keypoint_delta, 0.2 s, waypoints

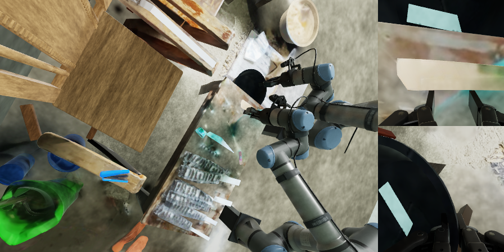R 806 884 60, -33 94 -12, 89 35 31, 12. L 678 822 -94, 0 100 -1, 90 0 -43, 44. Camera 1313, 39 91 -15, 92 -39 0

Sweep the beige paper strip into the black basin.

R500500500511504503489496496 L503500516495499498506500500
